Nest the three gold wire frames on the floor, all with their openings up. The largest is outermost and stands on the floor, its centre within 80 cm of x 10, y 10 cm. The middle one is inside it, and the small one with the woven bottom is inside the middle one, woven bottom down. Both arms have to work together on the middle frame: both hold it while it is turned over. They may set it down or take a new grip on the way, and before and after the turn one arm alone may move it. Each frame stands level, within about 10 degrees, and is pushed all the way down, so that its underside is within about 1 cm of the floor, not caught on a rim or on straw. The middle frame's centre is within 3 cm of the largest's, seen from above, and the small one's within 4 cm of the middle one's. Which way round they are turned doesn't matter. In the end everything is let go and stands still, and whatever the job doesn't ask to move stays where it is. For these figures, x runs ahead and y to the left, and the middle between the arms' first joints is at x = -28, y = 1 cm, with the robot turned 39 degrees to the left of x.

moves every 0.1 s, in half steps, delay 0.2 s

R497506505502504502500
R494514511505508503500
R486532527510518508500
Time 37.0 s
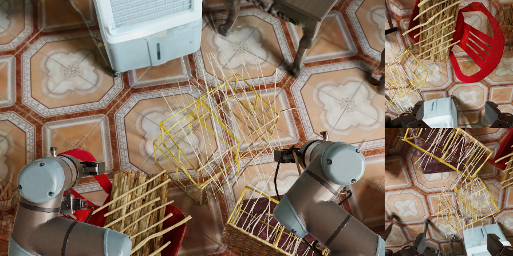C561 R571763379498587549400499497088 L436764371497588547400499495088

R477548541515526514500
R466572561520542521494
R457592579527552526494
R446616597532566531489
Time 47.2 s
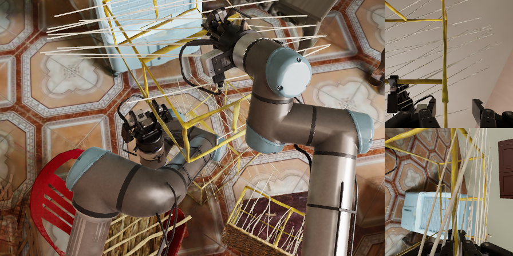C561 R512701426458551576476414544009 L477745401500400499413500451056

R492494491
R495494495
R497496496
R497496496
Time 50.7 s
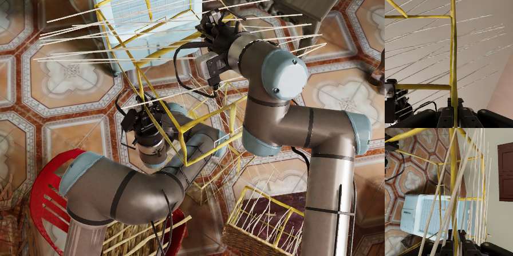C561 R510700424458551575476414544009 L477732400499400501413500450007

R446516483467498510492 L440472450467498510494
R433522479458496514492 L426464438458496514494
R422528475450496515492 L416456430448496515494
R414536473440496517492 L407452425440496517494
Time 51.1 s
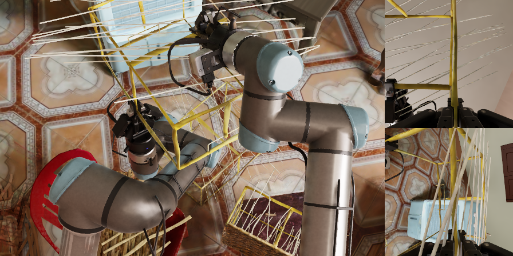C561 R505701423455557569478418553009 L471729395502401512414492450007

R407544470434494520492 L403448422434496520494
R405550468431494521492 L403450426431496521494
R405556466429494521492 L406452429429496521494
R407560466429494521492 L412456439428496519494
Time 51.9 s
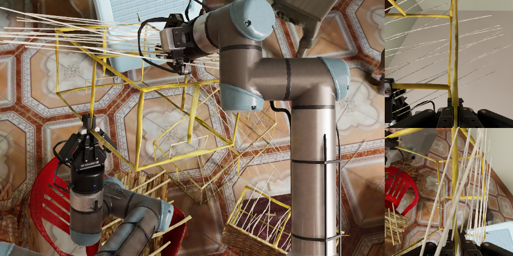C561 R485713417443576530486455588009 L449716379515423562420454462007

R423578469426494519492 L440476480426496517493
R430580470428494517492 L446480491426496517493
R434582469428496517492 L451484499426496515493
R438584470428496517492 L457488508426496515493
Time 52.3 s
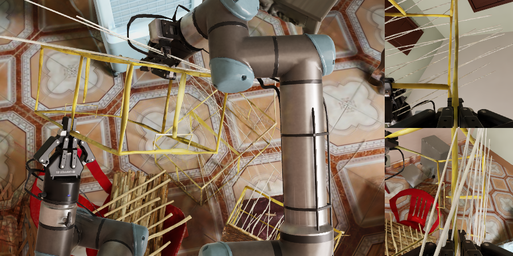C561 R476723413436577504486483598009 L441711376519447582425438477007

R442586470428496517492 L462492513427494515493
R446588471426496517492 L467498522427494515493
R450590472428494517492 L473504529427494515493
R455592474426494517492 L478510538426496515493
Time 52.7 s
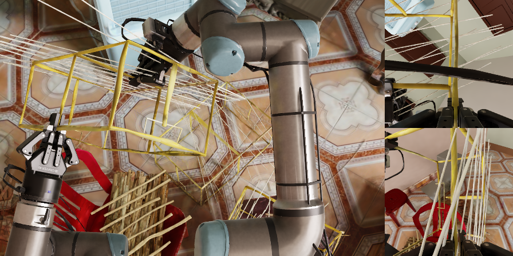C561 R469734410431570481485512598009 L436709377520475595430429496007

R459592473427494515492 L481516544426496515493
R465592474427496515492 L487524553425496513493
R469594475427496515492 L492530558425496513493
R473594476427496515492 L497540565425494513494
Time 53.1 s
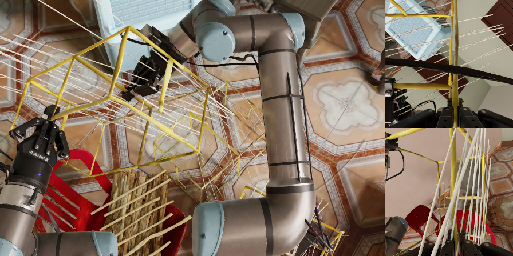C561 R464745407428556459481540589009 L434710383518506598434426517007

R480596477425496513492 L501548573425494513494
R484596480425496513492 L506556580427494513494
R489596482425496513492 L511562585427496513494
R495596485425496513492 L516572591427496513494
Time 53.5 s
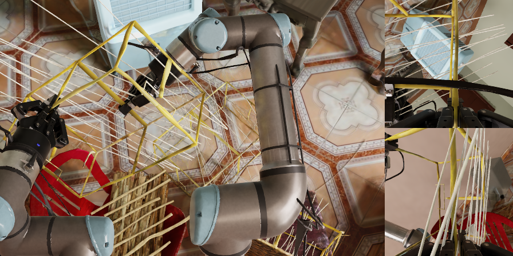C561 R461757404426537443476564573009 L434714391515537592437432538007

R500594486427496513492 L521578594425496513494
R506594489427496511492 L526588599425496513494
R511594492427496511492 L528596603425494513494
R517592495427496511492 L533604606425494511494
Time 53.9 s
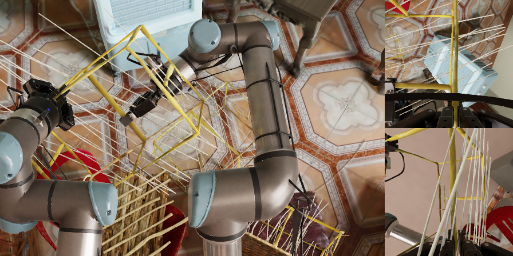C561 R461769402426514434471582550009 L436723402511564576440443556007

R522592498425496511492 L537612607425494511494
R529590501425496511492 L542620610427494511494
R533588504424496509492 L544628612427496511494
R538584509426496509492 L548632609428496509494
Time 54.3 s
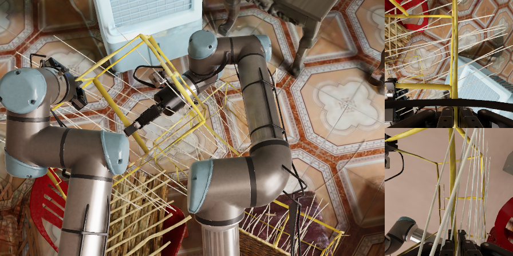C561 R463780401427490432466592522009 L440735415506585553441460570007

R541582513430496508492 L550634607430496508494
R541574515436496507492 L548628597436496507494
R540566517442496506492 L544620590442496506494
R535554516452496506491 L540604574450496507494
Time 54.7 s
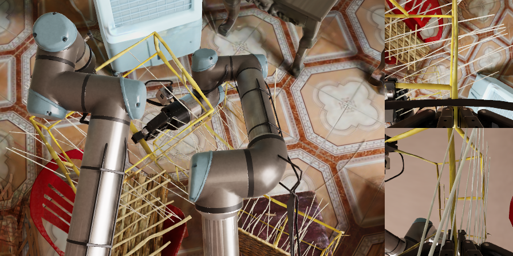C561 R467790402429467438463593494009 L446750428502597526441480578007

R531546515458496505491 L536590563458496505494
R524534512468498504492 L526570546468498504494
R520526509476498502492 L520554535478498502494
R514518508486500500540 L514536522486498500494
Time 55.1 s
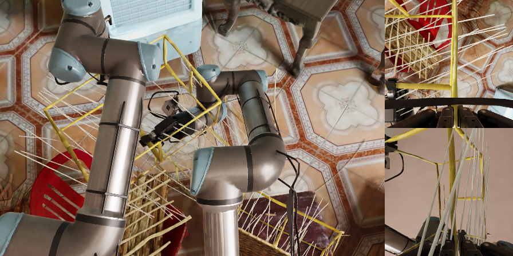C561 R471796404431454444461589475009 L450762437499600506440494580007

R511512506492500501540 L508524513492500501494
R507506505496500501540 L505514507
R505504503498500500540 L503510504
R502502502498500500540 L501506504
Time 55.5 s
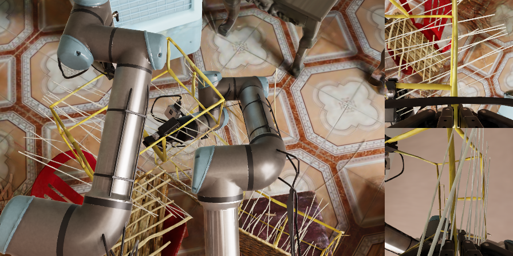C561 R473798405431451447461587470015 L452765439499600501440498580007

R502502502498500500525 L499504504
R500500502498500500509 L498504502
R500500502498500500506
R500500500
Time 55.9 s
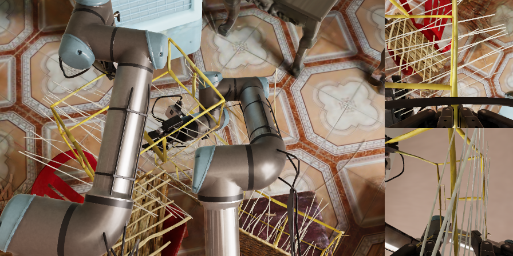C561 R473799405431450447460587470051 L452766439498600501440499580007

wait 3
R505504503
R507508505
R519520513
R528532521
R542548531502498500500
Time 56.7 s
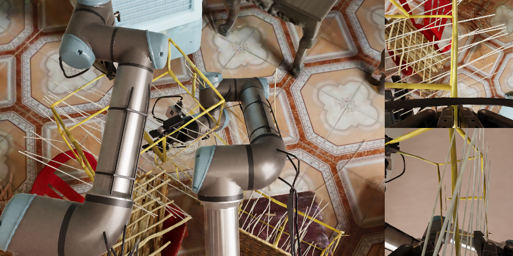C561 R474799405431449448460586469055 L452766439498600500440499580007

R554562539
R559578534509490496500 L500490500
R560592528515484495500 L500482500
R555606511527470489500 L500462500
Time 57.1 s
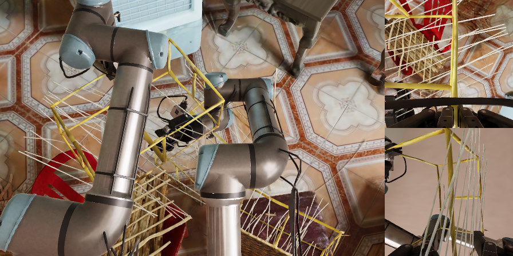C561 R479805409432450447460587469055 L452766439498600500440499580007

R548618496534458484500 L498444500
R537632481546444475500 L490434500498492500494
R529644470557434467500 L481426497498486500494
R520658476568428459500 L464432494496474499493
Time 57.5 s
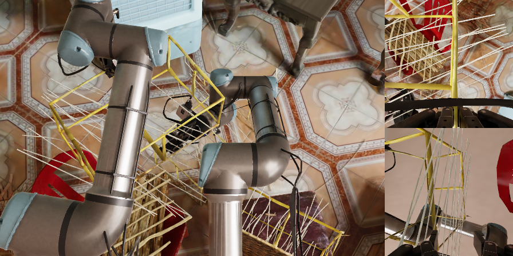C561 R486818410438459433468591474055 L452761439498600501440498580007

R516670485575426452500 L450440493496464499494
R512680508579430443500 L431466490493450497494
R511686527582434437500 L415488489493438497494
R508686554585442432500 L402510487491430497494
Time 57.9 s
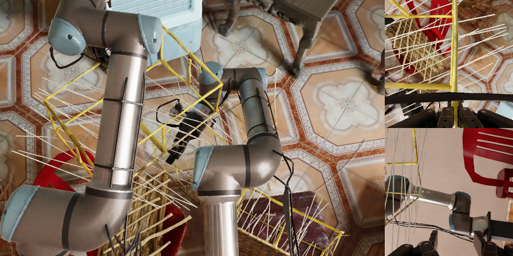C561 R488837406458491410489599495055 L447753439499600499431500572007

R503686575587450430500 L394524486491424495494
R497682596590458425500 L390532485491420495494
R491676611592466425500 L387536484491418495494
R485670622596476424500 L385540484489416496494
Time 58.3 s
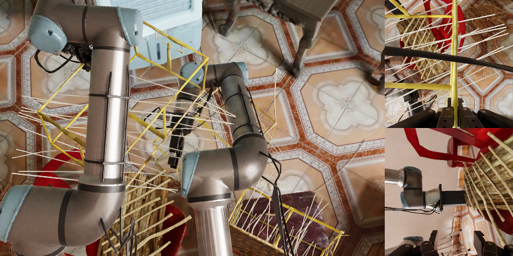C561 R489860412485532406514594530055 L435754437501600496413503549007

R479664632598484426500 L386542486489416496494
R473654633601494427500 L386542486489416496494
R467646632601502429500 L386542486489416496493
R463638624604510433500 L390540487489416496494
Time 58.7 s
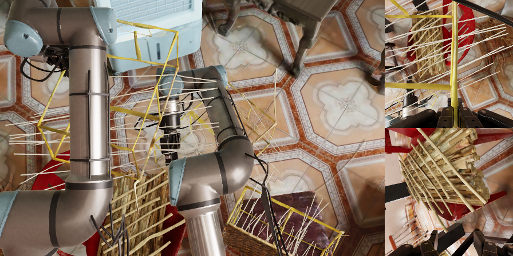C561 R488882426510566426535567565055 L421758435505600493401506516007

R460630615605518437500 L394538488491416495494
R457620599606524443500 L407536492491416495494
R456612585609528448500 L418532494491416495494
R457598567606532455500 L435528499489416496494
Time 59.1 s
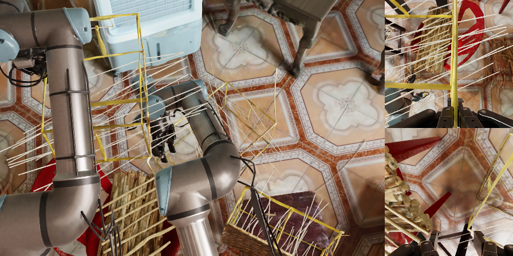C561 R484900440530586458551522583055 L408763433509599492402508481007

R458586550601532462500 L448524503489416496494
R464568535588530470500 L459518507489416496493
R469556522577526476500 L467514508489416496494
R478542512558520484500 L471512509491416495494
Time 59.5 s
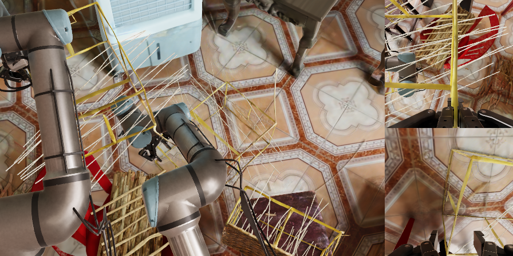C561 R479912448544589492561476575055 L400766433514599492415508448007

R485528505543516490500 L473512511491418495494
R490518502528510495500 L476512512491418495494
R494510501516506497500 L476512514491416495494
R496506501510504498500 L476514514489416496494
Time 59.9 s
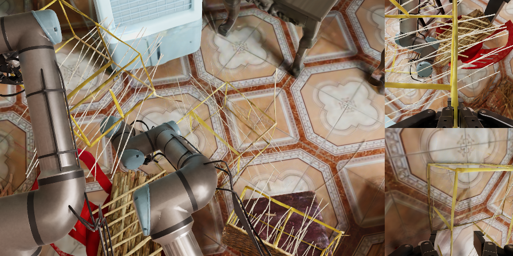C561 R477916450550586509565456562055 L397767434518598494438507422007

L476514512489416496494
L478514512489420496494
L478512512491424495494
L481512509491434495494
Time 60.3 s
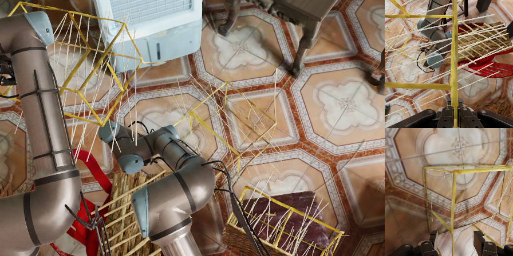C561 R476917450551585511565453559055 L394768436522598497469504405007

L483510509493442497494
L487506506495456497494
L491502506498466498494
L494500503498478498494
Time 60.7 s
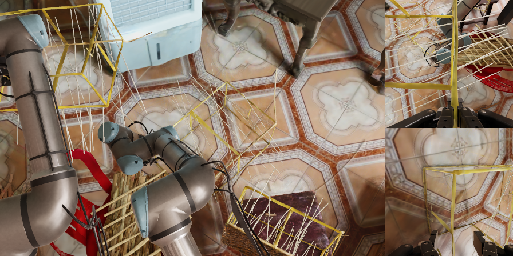C561 R476917450551585512566453559055 L392770437524597500496501400007

L496500503500486500494
L498498500500492500494
hold
hold
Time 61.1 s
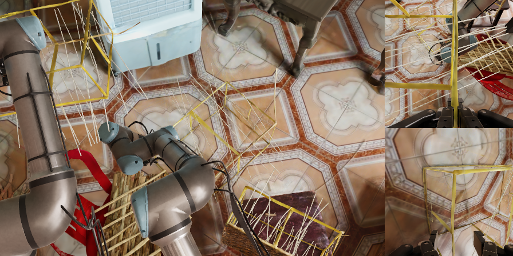C561 R476917450551585511565453559055 L391770437524597501505500400007

hold
hold
hold
hold
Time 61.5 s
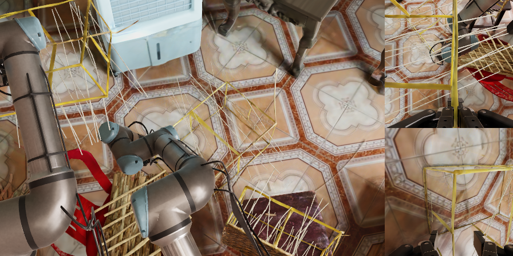C561 R476917450551585511565453559055 L391770437524597502506500400007

hold
R504506501
R511514502
R523536506
R536556508
R548576510
R557590512
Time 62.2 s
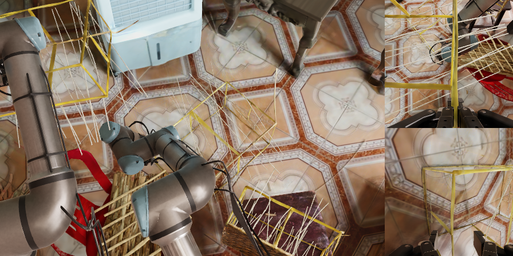C561 R478919451551585511566453559055 L391770437524597502506500400007

R557590512
R553586511498498500500
R542568509
R532550507
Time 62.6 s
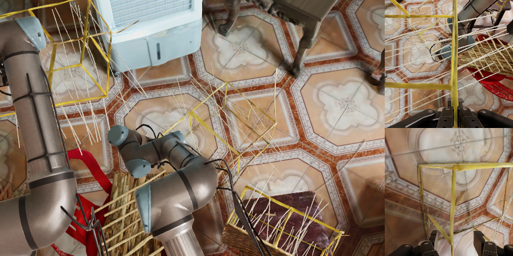C561 R484930452551585511566453559055 L391770437524597502506500400007

R519532505500498500460
R511520502500500500460
R506510499500500500460
R504506499
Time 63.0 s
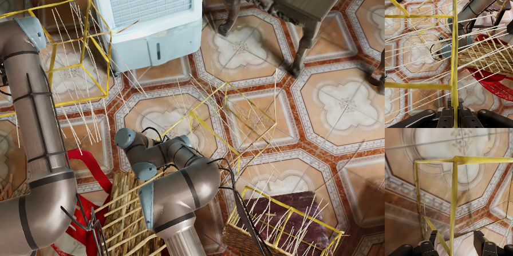C561 R488935453551585511565453560055 L391770437524597502506500400007

R502502500500500500460
R502502498500500498469
R502502498500500498484
R500502498500500498485
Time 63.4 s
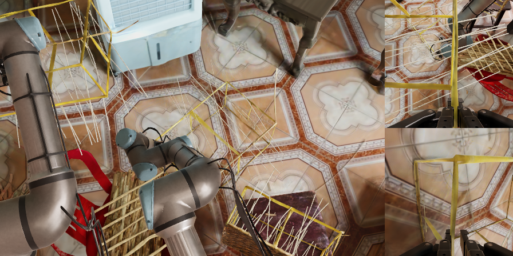C561 R488936453551585511565453560015 L391770437524597502506500400007

R500500498500500500489
R498500498500500500491
R498500498500500500491
R498500498500500500491
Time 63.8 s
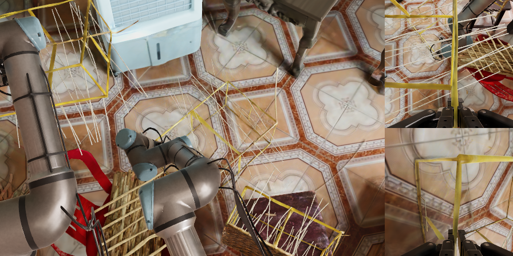C561 R488936453551585511565453560010 L391770437524597502506500400007

R500494502
R503488506
R508470513
R514450520500502500491
R522420535500506502491
R528396544500508502491
R534372553500508502491
R539354562500510500491
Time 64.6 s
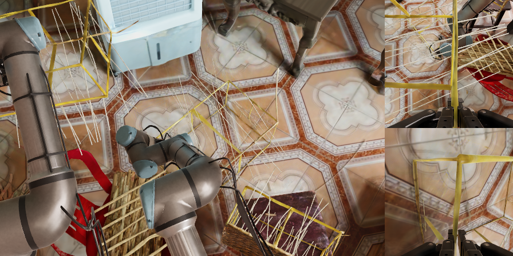C561 R490930455551585510566453559010 L391770437524597502506500400007

R543340568502510500491
R545332569502510500491
R547328571502512500491
R547326571502512500491
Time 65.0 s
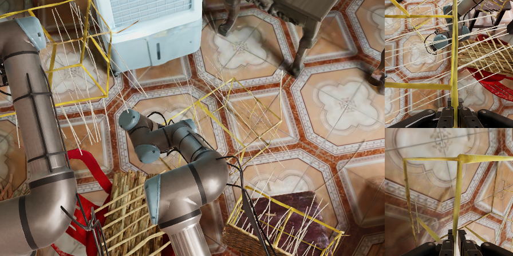C561 R494913462552585508568453557010 L391770437524597502506500400007

R547326571502512500491
R549324570502512500491
R549324570502512502491
R549324570502512502491
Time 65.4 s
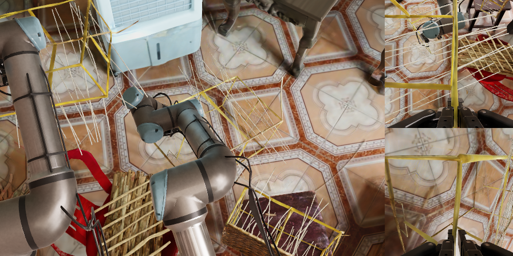C561 R500894470552585505571453553010 L391770437524597502506500400007

R549324570502512502491
R549324570500510502491
R546332567500510500491
R544338563500510500492
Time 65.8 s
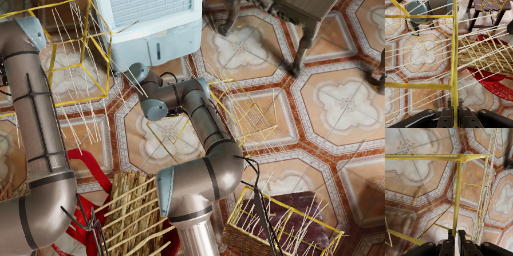C561 R505874478552585503573453550009 L391770437524597502506500400007

R538358556502510500492
R535382547500508500492
R529408536500506500493
R523430526
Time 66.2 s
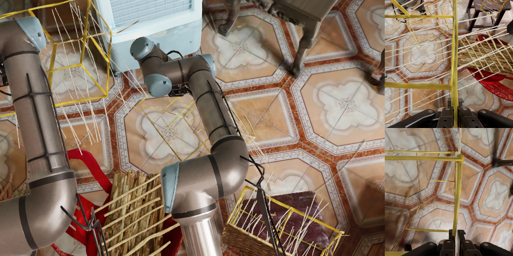C561 R510855485552585501575453547008 L391770437524597502506500400007

R515456518
R510472510
R507484507
R505492505
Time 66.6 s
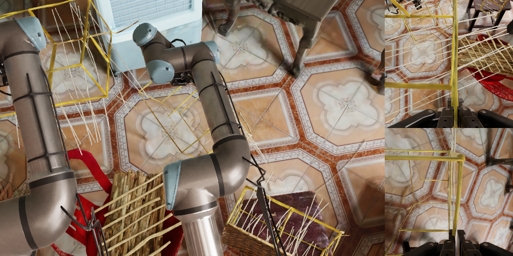C561 R512848488552585500576453546007 L391770437524597502506500400007

R505496503
R503496504
R502498502
hold
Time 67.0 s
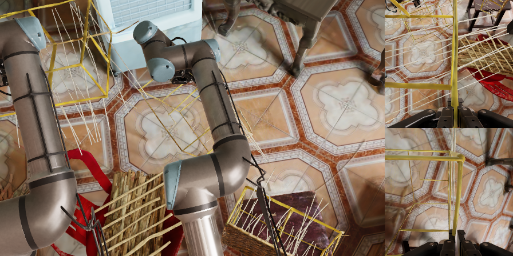C561 R512847488552585500576453545007 L391770437524597502506500400007

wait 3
R506504497499504504493
R513508494497508509493
R530520485491518520493
R545532478485526531493
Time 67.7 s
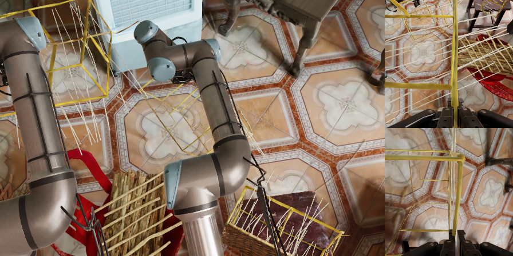C561 R513847489552586500577454545007 L391770437524597502506500400007

R561542469479536542493
R573552463475544551493
R580556459474548558493
R586558456472552560493
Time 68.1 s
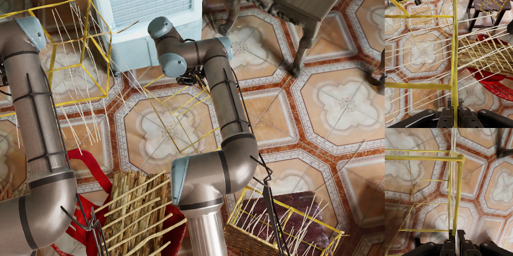C561 R519852486539591488587468538007 L391770437524597502506500400007

R582564457472550560493
R580568459474548558493
R563576468478538547493
R550586475482530538493
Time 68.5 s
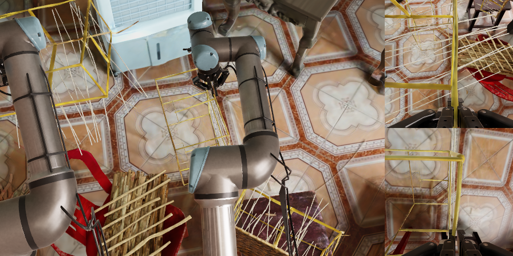C561 R529860480511595472598495521007 L391770437524597502506500400007

R534590484488520524493
R520594488492512514493
R511576494495506507493
R503558495
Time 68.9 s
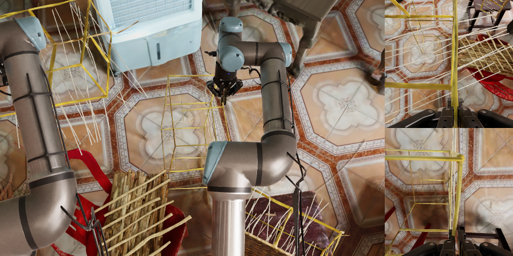C561 R535870478494593465599510509007 L391770437524597502506500400007

R502540498498502502527
R500526498498500502527
R499518496498500500527
R500500500500500500527
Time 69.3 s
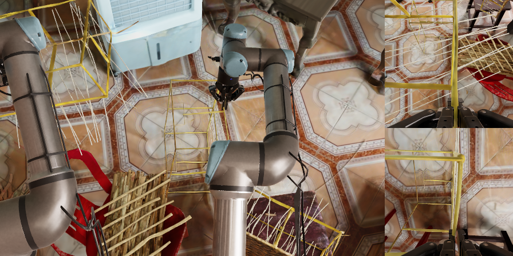C561 R536876478492593465599512508008 L391770437524597502506500400007

R500500500500500500522
R500498502500500500506
hold
hold
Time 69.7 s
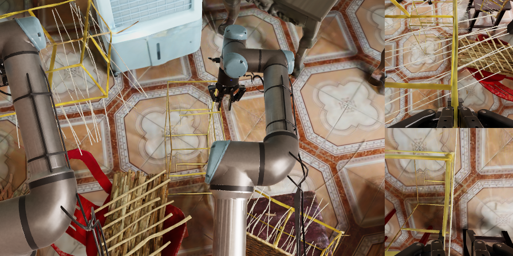C561 R536877477492593464599512508034 L391770437524597502506500400007

hold
hold
hold
R496500499
